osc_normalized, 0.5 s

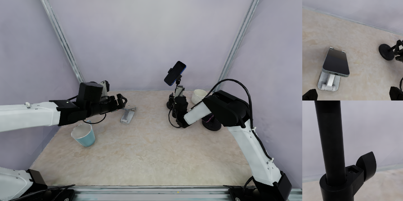R 545 -176 108, 99 -16 2, -16 -99 -1, 52. L 362 177 192, 79 -34 -50, -11 -89 44, 92. Camera -84 1 575, 77 0 -64, 0 -100 0

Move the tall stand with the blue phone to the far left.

[0.001, 0.004, -0.002, 0.008, -0.005, 0.011, -0.13, 0.000, 0.000, 0.000, 0.000, 0.000, 0.000, -1.00]
